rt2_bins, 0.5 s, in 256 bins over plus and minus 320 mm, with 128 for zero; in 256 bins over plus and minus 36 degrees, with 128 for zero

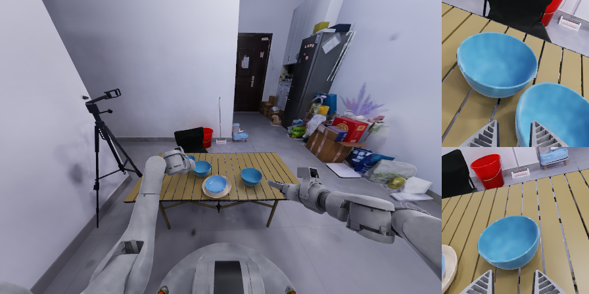R 471 -236 171, 80 22 -55, 9 -96 -26, 38. L 661 226 114, 73 7 -68, 29 -93 23, 30. Base. Camera 38 25 629, 86 0 -50, 0 -100 0

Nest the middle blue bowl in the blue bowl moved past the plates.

0 128 128 128 128 128 128 171 141 131 116 129 128 129 214 128 128 128
